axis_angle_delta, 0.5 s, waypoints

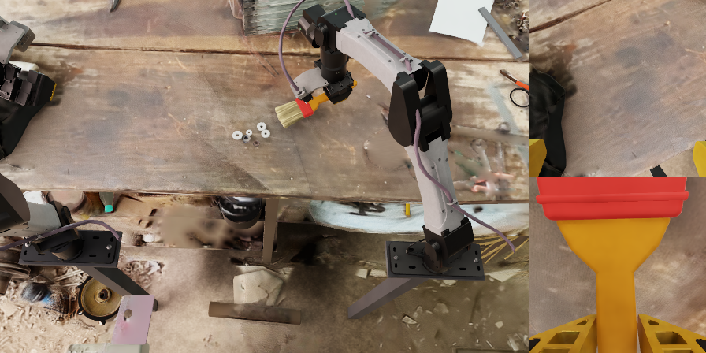R 393 -178 60, 3 -14 -99, 91 42 -3, 24. L 269 449 252, 48 -25 -84, -42 -91 4, 94. Camera -253 -15 1011, 40 0 -92, 3 -100 2

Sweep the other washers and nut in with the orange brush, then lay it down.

right position: 0.7 -1.6 -0.3; rotation: 0.91 0.39 0.11 7.8; gripper: 0.0
left position: 0.0 0.0 0.1; rotation: 0.21 0.87 0.45 0.1; gripper: 9.4
